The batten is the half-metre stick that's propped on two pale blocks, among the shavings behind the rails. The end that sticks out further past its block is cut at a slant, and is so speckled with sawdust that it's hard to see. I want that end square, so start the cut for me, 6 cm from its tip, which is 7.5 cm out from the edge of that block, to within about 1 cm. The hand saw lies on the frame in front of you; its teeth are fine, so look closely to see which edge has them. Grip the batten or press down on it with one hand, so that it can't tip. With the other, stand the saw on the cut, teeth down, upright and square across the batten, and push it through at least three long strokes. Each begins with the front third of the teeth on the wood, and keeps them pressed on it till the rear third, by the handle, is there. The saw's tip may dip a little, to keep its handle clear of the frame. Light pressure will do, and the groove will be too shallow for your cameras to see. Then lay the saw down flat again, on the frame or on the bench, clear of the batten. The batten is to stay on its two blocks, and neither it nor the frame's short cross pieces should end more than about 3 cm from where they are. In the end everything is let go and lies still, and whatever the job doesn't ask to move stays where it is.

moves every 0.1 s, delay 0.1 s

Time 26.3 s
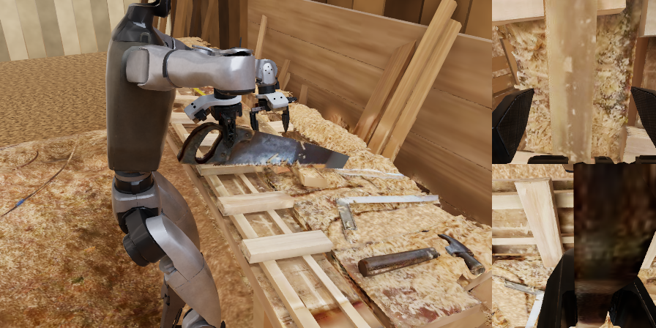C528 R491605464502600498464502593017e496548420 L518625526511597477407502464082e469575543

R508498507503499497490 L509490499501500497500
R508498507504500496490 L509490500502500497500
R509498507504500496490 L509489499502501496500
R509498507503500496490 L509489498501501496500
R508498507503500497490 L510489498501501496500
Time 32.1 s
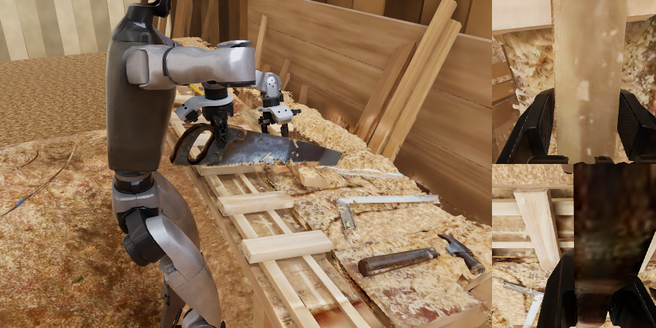C528 R487605464504600499463502593017e496546421 L523633524514596476407505463043e472579538

R510505507504501496490 L499509499
R509507505504501496490 L499509499
R507507505503501497490 L499508500
R507505504502500497490 L499508500
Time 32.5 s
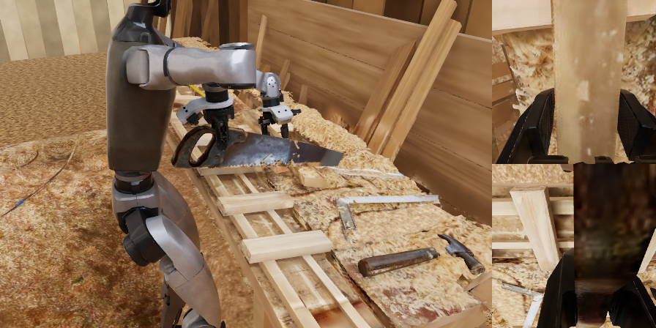C528 R487606465505600500463502593017e496547422 L523633524514596476407505463043e472579538

R506505505503500497490 L499508499
R506506505503500498490 L499509499
R505506505503500498490 L499509499
R505505504 L499508500
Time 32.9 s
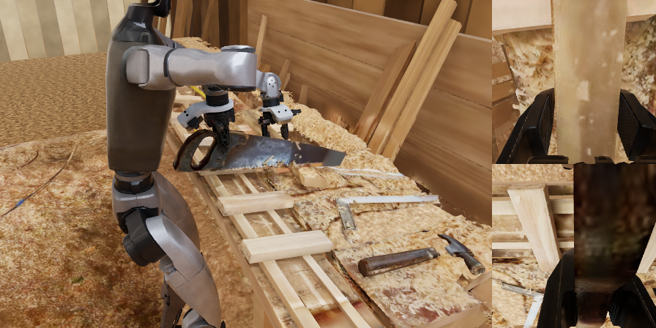C528 R488608464506600501464501593017e496548421 L523633524514596476407505463043e472579538

R505506504 L499508500
R505504505 L499509500
R505503505 L499509500
R505502505 L499508500
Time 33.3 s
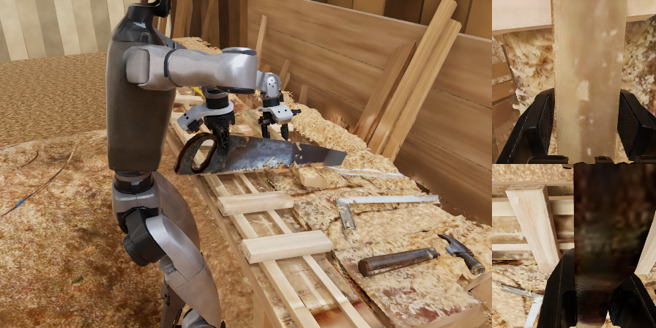C528 R488609464506600501464501593017e496549421 L523633524514596476407505463043e472579538

R505501505 L499508500
R505501505 L499508499
R505501505 L499509499
R505501505 L499509499
R505501505 L499508500
R505501505 L499508500
R505501505 L499509500
R505501504 L499509500
R503500503 L499508499
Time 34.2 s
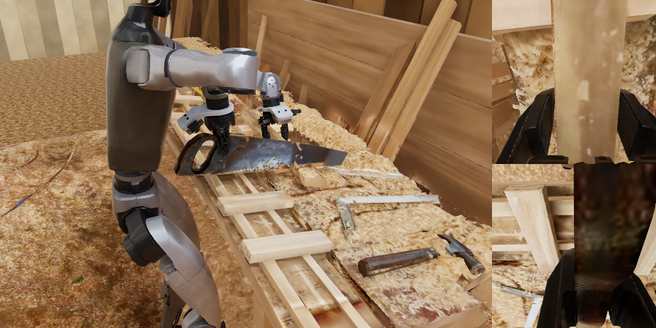C528 R488610465506600501464501593017e497549422 L523633524514596476407505463043e472579538

R502499502 L499508499
R502499502 L499508500
R502499502 L499509500
R502499502 L499509499
R502499502 L499508500
R502499502 L499508500
R502499502 L499508499
R502499502 L499508499
R502499502 L499509499
R502499501 L499509499
R502499501 L499508500
R502499501 L499508500
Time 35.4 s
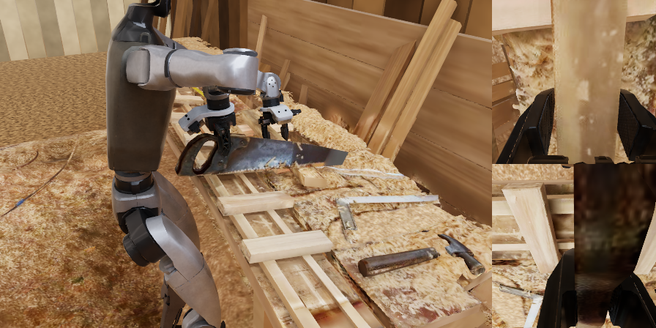C528 R488610465507600501464501593017e497549422 L523633524514596476407505463043e472579538

R502499501 L499508500
R501504501 L499509500
R501508501 L499509499
R506507501 L499508500
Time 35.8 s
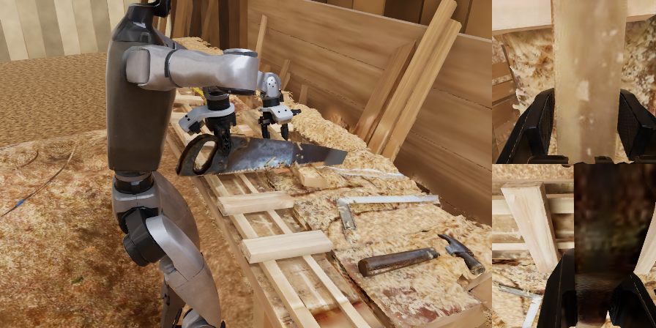C528 R489611465508600502463501593017e497550422 L523633524514596476407505463043e472579538

R510504501 L499508500
R516503503498500502490 L499508499
R521502505498500503490 L499509499
R523502507499501503490 L499509499
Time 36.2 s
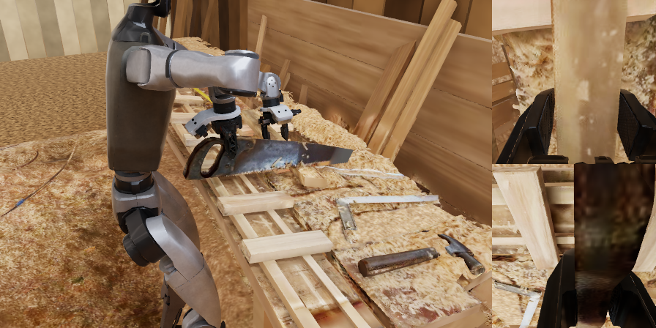C528 R493612466508600502463501593017e498550423 L523633524514596476407505463043e472579538

R522502507499501503490 L499508500
R522502509499501503490 L499508500
R523501509499500503490 L499508500
R524500509499501503490 L499508500
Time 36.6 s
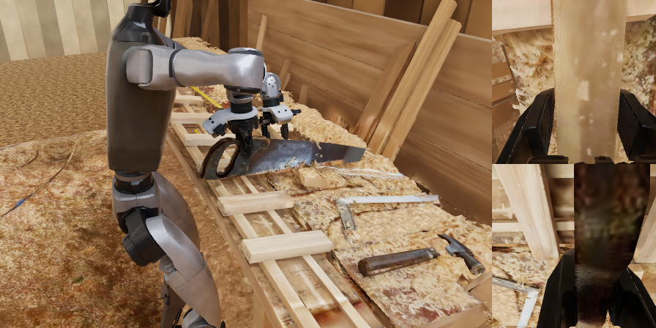C528 R503614469505600500463502593017e500551427 L523633524514596476407505463044e472579538

R524500508499501503490e505507511 L499508499
R524500509500501503490e506508512 L499509499
R524500510500501503490 L499508499
R525499509500501503490 L499508500
